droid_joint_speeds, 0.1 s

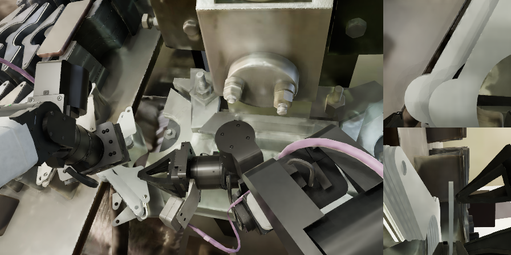R joints 47 142 68 69 -59 -91, 241 244 94, -28 96 -5, 5 7 100, 2. L joints 17 74 40 -37 -7 -19, 245 327 108, 28 21 -94, 61 -79 0, 60. Camera 72 -13 606, 45 34 -82, 34 -92 -19

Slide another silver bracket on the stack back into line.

[0.01, -0.02, -0.04, 0.01, 0.04, 0.00, 1.00, 0.00, 0.00, 0.00, 0.00, 0.00, 0.00, 0.33]
